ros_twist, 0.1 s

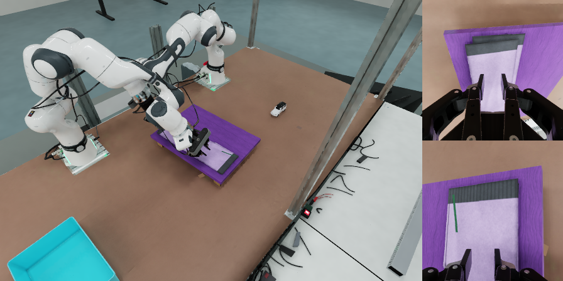R 535 -116 156, 25 45 -86, 10 -89 -44, 29. L 229 -136 164, 27 28 -92, -11 96 26, 30. Camera 1064 -630 1018, -47 49 -73, 72 69 0

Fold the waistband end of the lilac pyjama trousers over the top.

right_twist: {linear: {x: -0.023, y: -0.019, z: 0.033}, angular: {x: 0.00, y: 0.00, z: 0.00}}
right_gripper: {position: 0.030}
left_twist: {linear: {x: -0.008, y: -0.009, z: 0.026}, angular: {x: 0.00, y: 0.00, z: 0.00}}
left_gripper: {position: 0.030}
